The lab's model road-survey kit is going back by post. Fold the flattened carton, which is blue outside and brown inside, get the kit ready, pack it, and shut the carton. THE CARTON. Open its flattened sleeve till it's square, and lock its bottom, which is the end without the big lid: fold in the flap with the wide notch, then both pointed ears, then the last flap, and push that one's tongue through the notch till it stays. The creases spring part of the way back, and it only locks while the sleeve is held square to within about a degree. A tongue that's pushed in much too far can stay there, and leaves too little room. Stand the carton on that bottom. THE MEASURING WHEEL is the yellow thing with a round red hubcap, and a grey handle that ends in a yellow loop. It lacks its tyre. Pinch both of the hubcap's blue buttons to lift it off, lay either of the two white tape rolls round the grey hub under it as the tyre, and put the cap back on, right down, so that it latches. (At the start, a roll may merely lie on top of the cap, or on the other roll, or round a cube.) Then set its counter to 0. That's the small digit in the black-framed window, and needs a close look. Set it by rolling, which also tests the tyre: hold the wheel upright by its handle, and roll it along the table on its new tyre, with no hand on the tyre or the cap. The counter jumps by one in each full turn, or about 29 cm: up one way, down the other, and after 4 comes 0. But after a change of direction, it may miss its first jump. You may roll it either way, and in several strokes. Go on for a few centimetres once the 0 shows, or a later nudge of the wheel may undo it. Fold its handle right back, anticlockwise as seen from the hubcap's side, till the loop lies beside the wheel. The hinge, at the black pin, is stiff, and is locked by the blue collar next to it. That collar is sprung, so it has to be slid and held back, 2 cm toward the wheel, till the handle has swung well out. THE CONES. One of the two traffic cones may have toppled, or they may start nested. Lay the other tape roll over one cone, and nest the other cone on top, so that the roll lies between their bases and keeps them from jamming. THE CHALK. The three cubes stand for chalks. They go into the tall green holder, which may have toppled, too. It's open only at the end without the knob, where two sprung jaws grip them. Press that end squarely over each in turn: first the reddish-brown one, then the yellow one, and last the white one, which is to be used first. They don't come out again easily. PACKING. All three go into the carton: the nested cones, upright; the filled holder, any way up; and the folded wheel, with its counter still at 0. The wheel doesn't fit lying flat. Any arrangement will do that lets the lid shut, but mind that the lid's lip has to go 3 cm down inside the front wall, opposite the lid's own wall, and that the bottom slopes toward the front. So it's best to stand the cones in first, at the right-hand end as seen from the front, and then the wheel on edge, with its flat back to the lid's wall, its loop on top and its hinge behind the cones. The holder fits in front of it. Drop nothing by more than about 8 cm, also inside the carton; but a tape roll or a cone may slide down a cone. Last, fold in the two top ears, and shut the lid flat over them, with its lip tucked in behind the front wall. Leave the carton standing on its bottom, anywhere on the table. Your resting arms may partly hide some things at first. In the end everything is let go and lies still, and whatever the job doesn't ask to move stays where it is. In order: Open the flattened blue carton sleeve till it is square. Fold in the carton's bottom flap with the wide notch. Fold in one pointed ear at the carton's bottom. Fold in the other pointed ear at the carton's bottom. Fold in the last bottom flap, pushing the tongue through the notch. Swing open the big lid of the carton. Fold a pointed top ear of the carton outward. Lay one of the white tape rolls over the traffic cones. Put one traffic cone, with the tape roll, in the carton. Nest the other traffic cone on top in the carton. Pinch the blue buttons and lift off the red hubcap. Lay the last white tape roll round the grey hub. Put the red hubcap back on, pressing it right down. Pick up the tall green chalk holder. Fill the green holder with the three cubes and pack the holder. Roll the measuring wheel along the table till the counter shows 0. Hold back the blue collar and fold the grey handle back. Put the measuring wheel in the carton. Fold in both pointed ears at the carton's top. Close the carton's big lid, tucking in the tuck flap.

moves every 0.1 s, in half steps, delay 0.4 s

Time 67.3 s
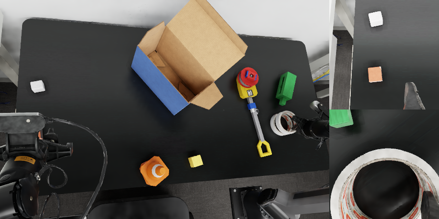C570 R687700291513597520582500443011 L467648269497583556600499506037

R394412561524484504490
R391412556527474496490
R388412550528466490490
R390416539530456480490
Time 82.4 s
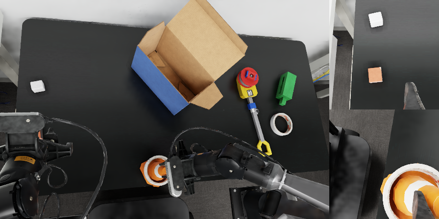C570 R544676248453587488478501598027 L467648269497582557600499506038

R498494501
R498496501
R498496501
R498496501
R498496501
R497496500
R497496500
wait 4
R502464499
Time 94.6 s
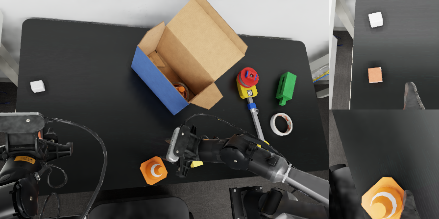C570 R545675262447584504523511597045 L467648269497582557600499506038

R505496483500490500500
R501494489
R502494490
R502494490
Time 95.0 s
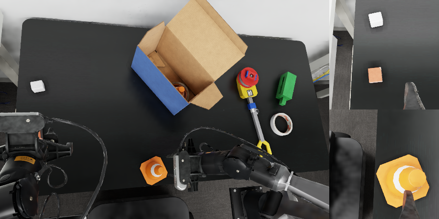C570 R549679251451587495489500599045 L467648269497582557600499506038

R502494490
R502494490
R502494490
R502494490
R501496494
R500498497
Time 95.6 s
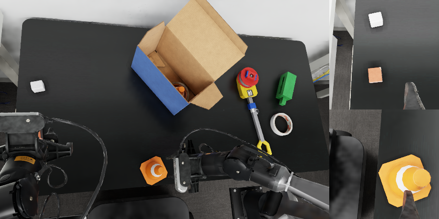C570 R549679251451587494488500599045 L467648269497582557600499506038

hold
hold
R489516496
R481530495
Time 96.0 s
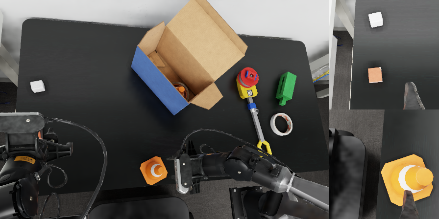C570 R550678250451587493487500599045 L467648269497582557600499506038

R477538498
R483532501
R486528501
R487528503
R487528503
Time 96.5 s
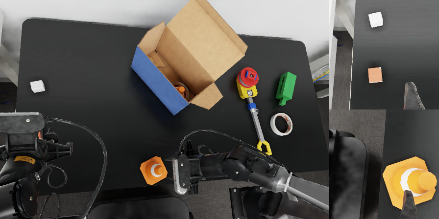C570 R548680249451587492487501599045 L467648269497582557600499506038

R487526503
R488524502
R490524503
R490524503
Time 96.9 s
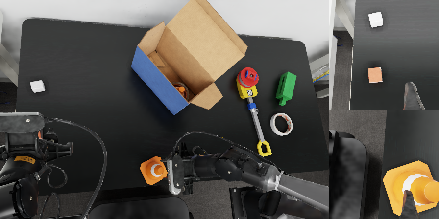C570 R546684249450586492487501599045 L467648269497582557600499506038

R493520504
R495516504
R497512503
R500510503
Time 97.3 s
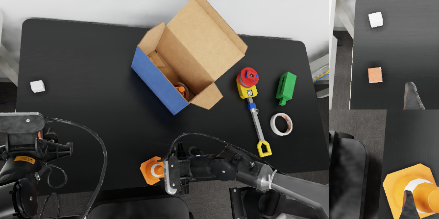C570 R544687249450586492487501599045 L467648269497582557600499506038

R500510503
R500510503
R500510503
R500510503
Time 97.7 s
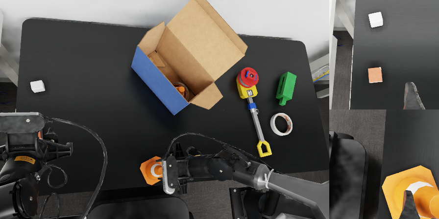C570 R543688249450586492487501599045 L467648269497582557600499506038

R500508503
R500510503
R500508503
R501506502
R501506502
R501506502
R501506502
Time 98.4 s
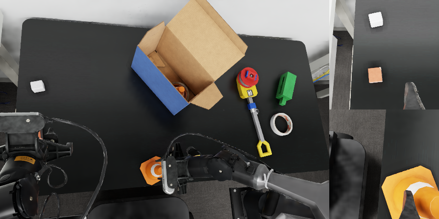C570 R543688249450587493487501599045 L467648269497582557600499506038

R500506503
R500504503
R500504503
R500504503
R500504503
R500504503
R500504503
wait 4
R500502500500500500494
R500500500501500502494
R500500500501500502488
R500500500500500500488
R499500498500500500488
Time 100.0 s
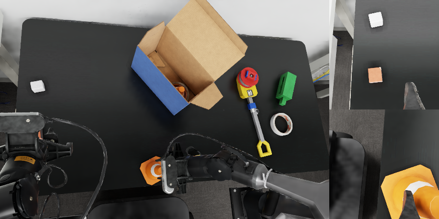C570 R543689249451587493487501599043 L467648269497582557600499506038

R499498498500500500488
R499498498500498500488
R500500500500498500494
R500500500500498500494
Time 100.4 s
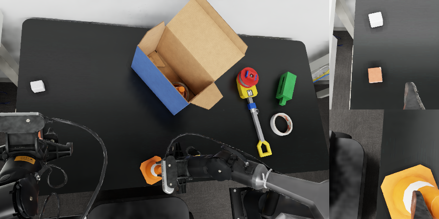C570 R543689249450587494487500599027 L467648269497582557600499506038

R500464497500500500494
R500428497500500500504
R498404523501510502500
R495396548504520505500
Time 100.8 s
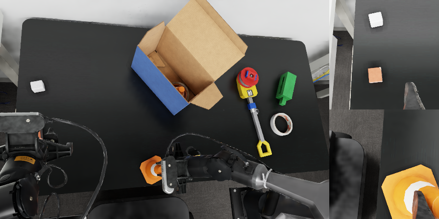C570 R543689249450587494487500599027 L467648269497582557600499506038

R505418579500540503500
R517438603496556501500
R528470585485564491500
R535492559476566486500
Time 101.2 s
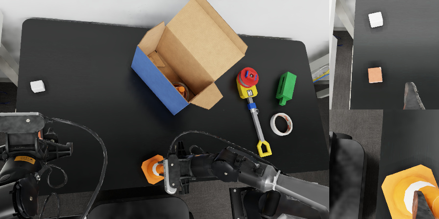C570 R543680251451587495489500599027 L467648269497582557600499506038

R512476552479562494500
R487452560487560503500
R467414576503550516500
R462392586515542524500
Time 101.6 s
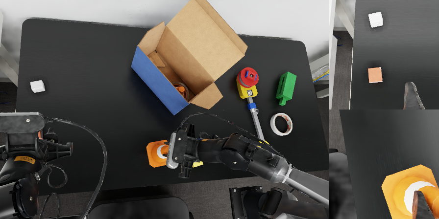C570 R545673264452588505519504598027 L467648269497582557600499506038

R470382589523532528500
R478378590526530528500
R495374598527530527500
R508370602527534527500
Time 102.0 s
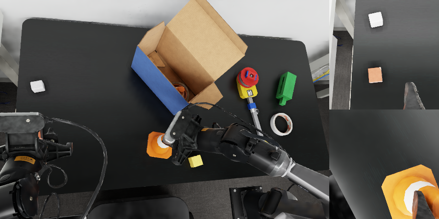C570 R543666273453587514548511587027 L467648269497582557600499506038

R536382607524538519500
R557394608520544515500
R588426601513550503500
R609454595505554496500
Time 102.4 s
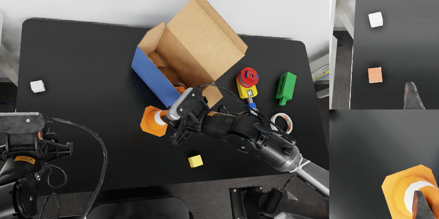C570 R540648289447578534562507578027 L467648269497582557600499506038

R625482584497556490500
R632496576494558487500
R592498549495540491500
R550494526499522496500
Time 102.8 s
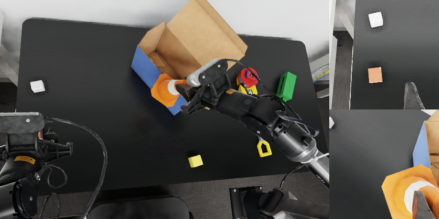C570 R548638304454573550577505564027 L467648269497582557600499506038

R519488510502508499500
R509484508
R506484508
R506484508
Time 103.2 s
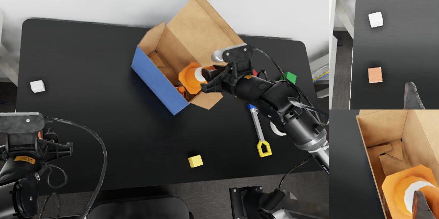C570 R566639314473578557591502541027 L467648269497582557600499506038

R508486506
R508486506
R508486506
R508486506
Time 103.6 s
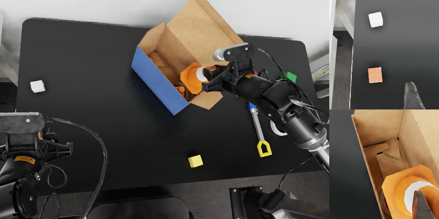C570 R566639314474578557592502540027 L467648269497582557600499506038

R508486506
R508484506
R508484506
R507486505
R507488505
R507488505
R507488505
R507488505
R507488505
R504490505
R503492503
R501494502
R502496499
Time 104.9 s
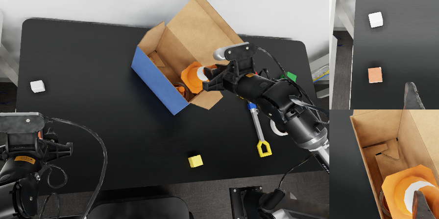C570 R567638315474578557592501540027 L467648269497582557600499506038

hold
hold
R491518502496500498500
R481538505489502496500
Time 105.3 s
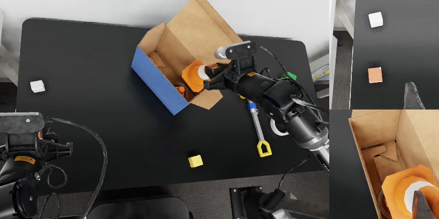C570 R567638315474577558592501539027 L467648269497582557600499506038

R478556508484502493500
R475568507481500492500
R478570505481500492500
R478568502479500494500
R482568500485498497500
R486568496490498498500
R488568495
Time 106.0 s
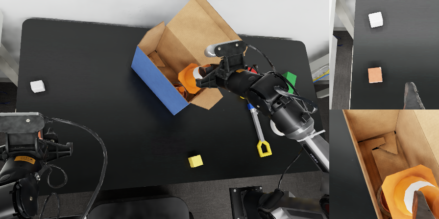C570 R565647318479583552593500538027 L467648269497582557600499506038

R489570496
R490566498
R495572494
R495558494
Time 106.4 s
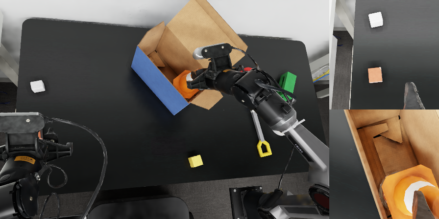C570 R564656318481587546593500538027 L467648269497582557600499506038

R493534498
R496528498
R496528498
R497530497
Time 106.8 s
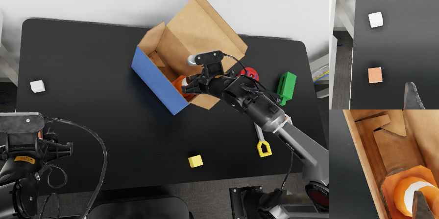C570 R563665318481587546593500538027 L467648269497582557600499506038

R497532497
R497530497
R496530495
R496526495
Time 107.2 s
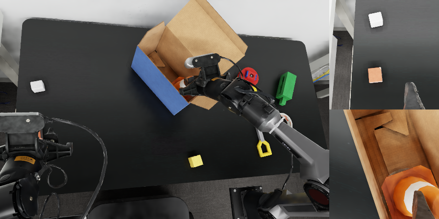C570 R563668318481587546593500538027 L467648269497582557600499506038

R496520495
R497516497
R497512497498498501519
R496512495498498501519
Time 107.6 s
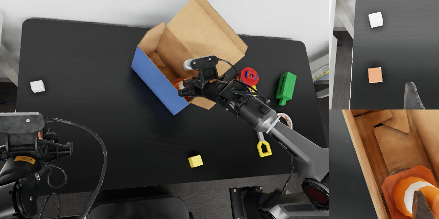C570 R563672318481587546593500538027 L467648269497582557600499506038

R499512496498498501511
R499514496
R501514494
R501512494
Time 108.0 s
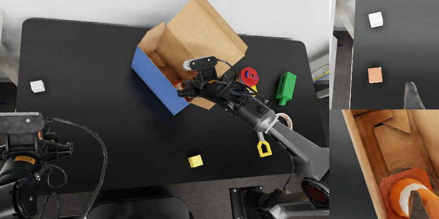C570 R562672318480586547593500538044 L467648269497582557600499506038

R499512493
R499512493
R501512494
R499512493
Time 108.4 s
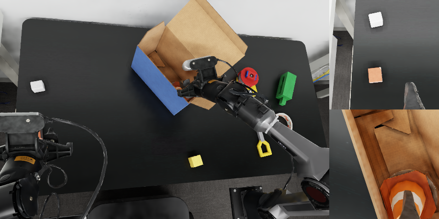C570 R563672318480586547593501538045 L467648269497582557600499506038

R499512493
R498512494
R498512494
R501512494
R499512493
R498512494
R499512496
R498512494
R498510494
R502472490501500502500
R504434486505500503500
R510416474503502503500
R509414464498502504500
R518456436483506501500
R523496411469508500500
R530536388453512497500
R536562370445514496500
R539572362439516495500
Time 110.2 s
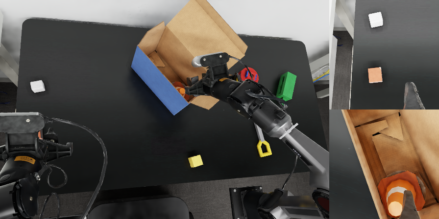C570 R565660315480585549593501536045 L467648269497582557600499506038

R541570358438518497500
R542558355436522498500
R545554347431526497500
R551542350431530497500
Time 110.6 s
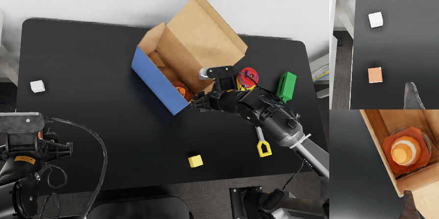C570 R570663300484594531596507528045 L467648269497582557600499506038

R549530361433534500500
R549504421454542507506
R549486475469550510506
R550474542496546508500
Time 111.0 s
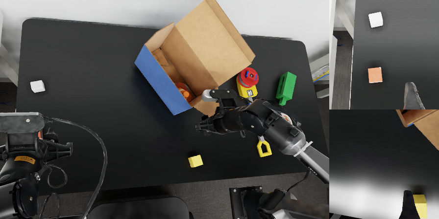C570 R576672280486599502598513514045 L467648269497582557600499506038

R552472582514540507500
R555468605525534503500
R559464617533530499500
R566464619537524495500
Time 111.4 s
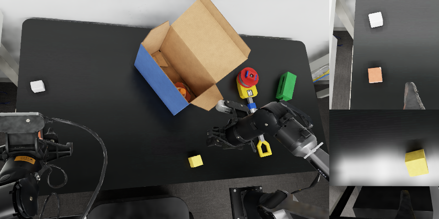C570 R586672272480597484597517484050 L467648269497582557600499506038

R571466618538522492500
R577468616537520488500
R578468614535518486500
R584468609534516485500
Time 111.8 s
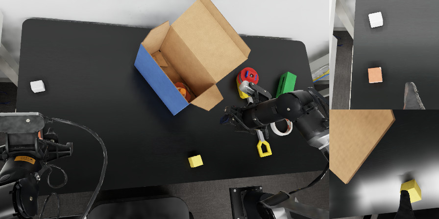C570 R595666287478598501593521471050 L467648269497582557600499506038

R589468606533516483500
R595466600532514482505
R598466598532512479505
R604476593525508474500
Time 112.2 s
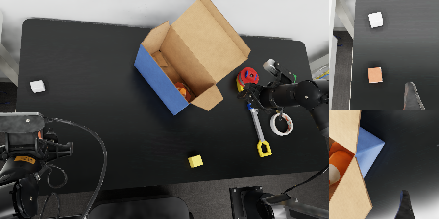C570 R609659308487596527590522463050 L467648269497582557600499506038

R608486590521506472500
R593522569506500472500
R573554549491494474500
R529592510472488482500
